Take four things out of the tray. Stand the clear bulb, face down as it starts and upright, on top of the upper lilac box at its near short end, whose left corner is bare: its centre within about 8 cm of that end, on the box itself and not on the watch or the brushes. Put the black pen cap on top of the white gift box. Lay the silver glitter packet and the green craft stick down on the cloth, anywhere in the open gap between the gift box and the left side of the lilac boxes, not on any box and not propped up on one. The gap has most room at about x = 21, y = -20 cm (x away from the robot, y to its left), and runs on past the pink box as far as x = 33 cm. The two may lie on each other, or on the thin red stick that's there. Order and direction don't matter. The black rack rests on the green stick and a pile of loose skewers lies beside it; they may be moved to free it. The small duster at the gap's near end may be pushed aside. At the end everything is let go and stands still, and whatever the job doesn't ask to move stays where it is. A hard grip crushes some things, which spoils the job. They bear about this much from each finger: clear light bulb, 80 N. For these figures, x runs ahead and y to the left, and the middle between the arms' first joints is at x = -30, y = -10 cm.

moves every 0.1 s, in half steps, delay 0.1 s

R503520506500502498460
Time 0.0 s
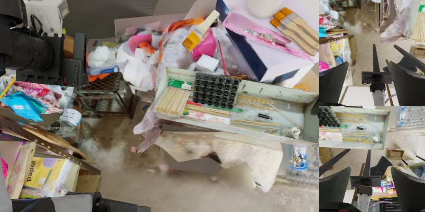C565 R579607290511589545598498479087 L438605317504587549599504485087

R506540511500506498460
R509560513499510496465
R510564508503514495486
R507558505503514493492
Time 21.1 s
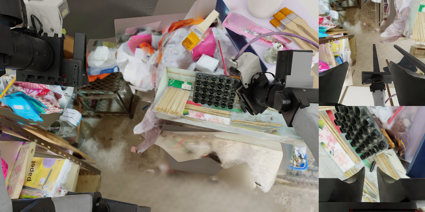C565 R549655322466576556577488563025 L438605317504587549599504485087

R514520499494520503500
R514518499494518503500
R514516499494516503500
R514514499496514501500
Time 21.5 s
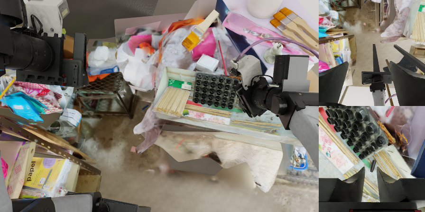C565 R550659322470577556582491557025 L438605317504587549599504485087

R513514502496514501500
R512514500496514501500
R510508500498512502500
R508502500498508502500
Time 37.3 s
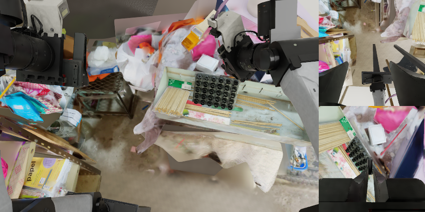C565 R535634338464575556575487565010 L438605317504587549599504485087

R479532569482538503500
R483544560484534501500
R490548551486530501500
R492548544490524500500
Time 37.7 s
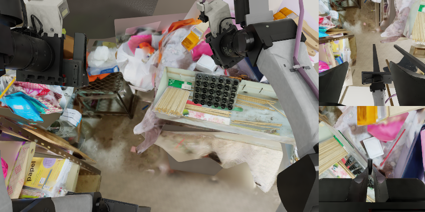C565 R530638347470578555582492556010 L438605317504587549599504485087

R496540533492520500500
R497536527494516499500
R499530527496512499500
R499530525498510498500
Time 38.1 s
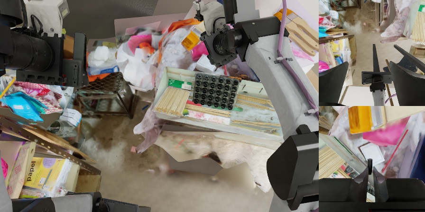C565 R529644351473580553586495551010 L438605317504587549599504485087

R500530522497508496500
R500528520497508496500
R500528520497508496500
R500528520498508498500
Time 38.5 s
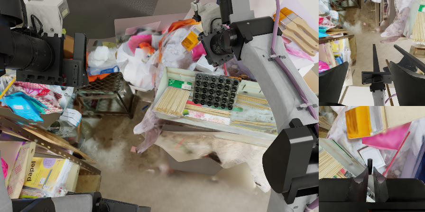C565 R528647353474581552587496550010 L438605317504587549599504485087

R502528520498508498500
R501522518500508498500
R503516516500506498500
R503512514500506498500
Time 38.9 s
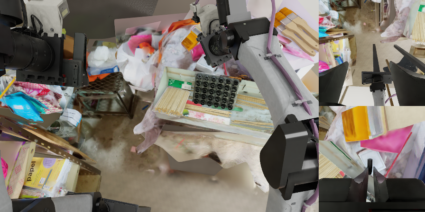C565 R527649354474582552587496549010 L438605317504587549599504485087

R502512512500506498500
R504516511500506498500
R504516509500506498500
R503514507
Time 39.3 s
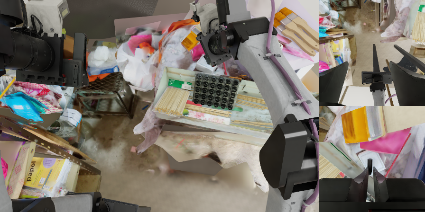C565 R527649354475581552587496548010 L438605317504587549599504485087

R503510504
R503504504
R500500502
hold
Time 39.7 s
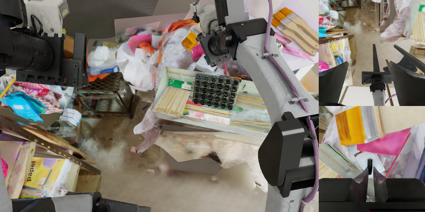C565 R528650355477582552588496547010 L438605317504587549599504485087

hold
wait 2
R500498500500500500517
R500498500500500500517
R503476495500500500512
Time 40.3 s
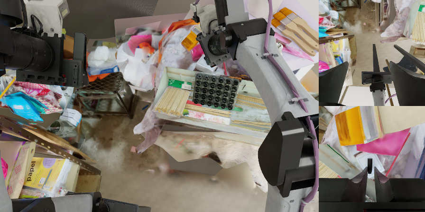C565 R528650355477582552588495546020 L438605317504587549599504485087

R506454491
R521442470508488500500
R531438451518478499500
R538444425524466499500
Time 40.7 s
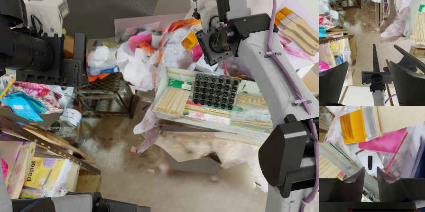C565 R528647353476582552588495548026 L438605317504587549599504485087

R544440414531460500500
R546452412531454500500
R541470408527450501500
R540488411521446502500
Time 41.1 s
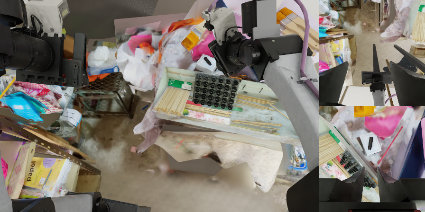C565 R536639341466573560577485562026 L438605317504587549599504485087

R540496413519444504500
R539502419518440509500
R537506419514438511500
R535520426511436514500
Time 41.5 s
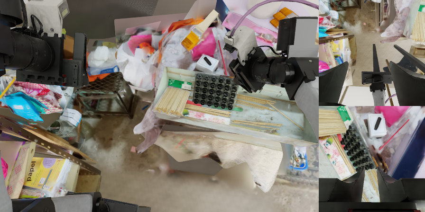C565 R544640331453570554564484575026 L438605317504587549599504485087

R530528433511434516500
R516550454512444518500
R506564478514454518500
R499562486511464516500
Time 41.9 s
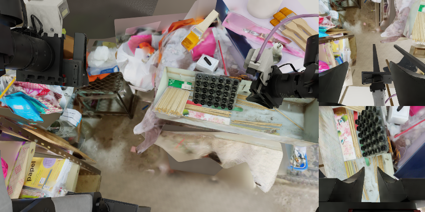C565 R551648322436566538542488590026 L438605317504587549599504485087

R494550479505476513500
R492548479503484514500
R490544480498490513500
R492544481496492513500
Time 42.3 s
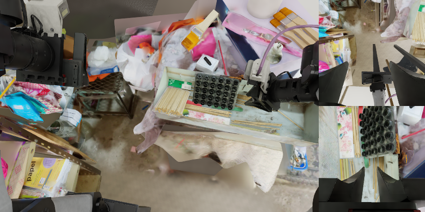C565 R551655322431564533533488594026 L438605317504587549599504485087

R493540483496496511500
R495534483496496511500
R492528481496498511500
R492528481496498511500
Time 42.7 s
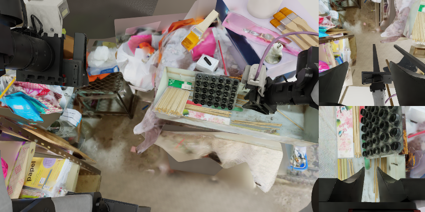C565 R550660322430564531531489594026 L438605317504587549599504485087

R492526481494498513500
R492526481494498513500
R492524481496498511500
R494516481496500511500
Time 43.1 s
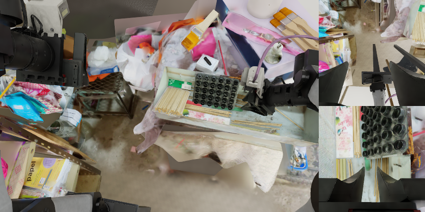C565 R550663322429564530530490595026 L438605317504587549599504485087

R494516479496500511500
R494514479494500511500
R494514479494500511500
R494514479494500511500
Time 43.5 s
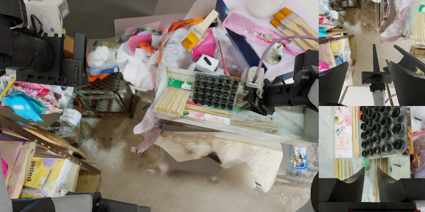C565 R550663322429564530530489595026 L438605317504587549599504485087

R494514479494500511500
R493512483496498509500
R496502491
R497496496
